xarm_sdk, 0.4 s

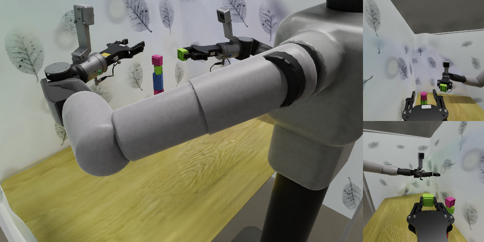R 458 -25 305, 23 97 8, 97 -23 0, 31. L 533 124 356, 24 -97 8, -97 -24 0, 57. Camera -182 620 632, 60 -59 -54, -70 -71 0
right.set_servo_cartesian([457.5, -24.9, 305.1, -0.8, -85.4, -102.6])
right.set_gripper_position(379)
left.set_servo_cartesian([532.9, 123.6, 355.8, -2.5, -85.6, 106.5])
left.set_gripper_position(694)

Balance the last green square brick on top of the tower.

right.set_servo_cartesian([469.4, -24.4, 304.6, -3.6, -84.7, -100.1])
right.set_gripper_position(308)
left.set_servo_cartesian([532.8, 123.6, 355.7, -2.4, -85.6, 106.3])
left.set_gripper_position(693)
